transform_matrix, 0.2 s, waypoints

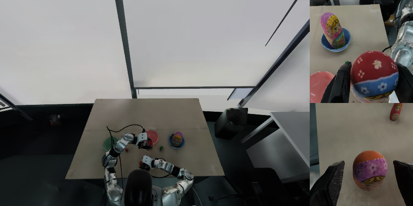R 227 31 65, 22 81 -55, 96 -27 -1, 61. L 286 -36 276, 0 -87 -50, -100 -1 2, 44. Camera -46 -45 1077, 65 -2 -76, -1 -100 2
right matrix: 0.158 0.963 0.216 0.227 0.525 -0.267 0.808 0.031 0.837 -0.014 -0.548 0.065; gripper: 0.061
left matrix: 0.020 -1.000 -0.003 0.286 -0.499 -0.007 -0.867 -0.036 0.866 0.019 -0.499 0.276; gripper: 0.044

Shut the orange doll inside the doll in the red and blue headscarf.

right matrix: 0.155 0.964 0.218 0.227 0.526 -0.267 0.808 0.031 0.836 -0.010 -0.548 0.065; gripper: 0.024
left matrix: 0.019 -1.000 -0.004 0.286 -0.497 -0.006 -0.868 -0.036 0.867 0.018 -0.497 0.276; gripper: 0.034
